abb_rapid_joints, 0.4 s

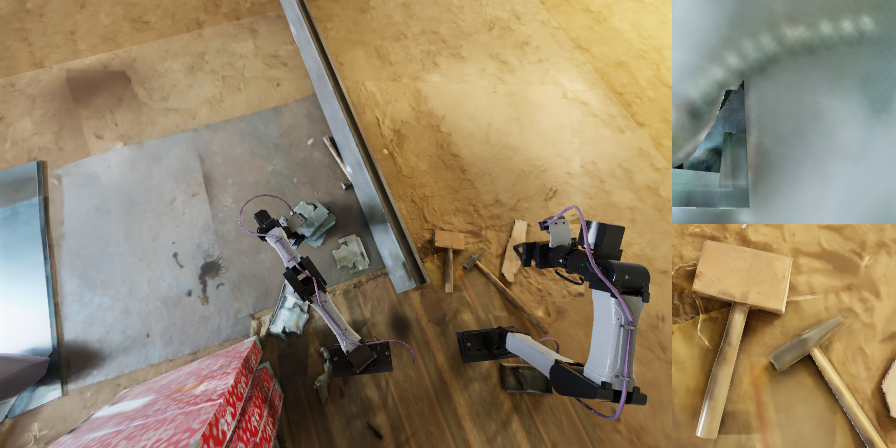R joints -14 75 90 -80 -6 -12, 270 -274 418, 45 0 -89, 0 -100 0, 90. L joints 32 169 144 -63 30 80, 498 436 35, 28 -41 -87, -76 -65 6, 82. Camera 147 304 1204, 30 -3 -95, -10 -100 0
T_ROB_R: MoveAbsJ [-13.5,74.6,90.4,-80.0,-6.0,-11.7], vmax, fine, tool0;
T_ROB_R: g_MoveTo 89.6;
T_ROB_L: MoveAbsJ [31.5,169.2,143.8,-63.0,29.7,79.5], vmax, fine, tool0;
T_ROB_L: g_MoveTo 81.6;

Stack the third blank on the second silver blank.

T_ROB_L: MoveAbsJ [30.4,151.3,116.8,-50.9,28.6,72.7], vmax, fine, tool0;
T_ROB_L: g_MoveTo 67.9;
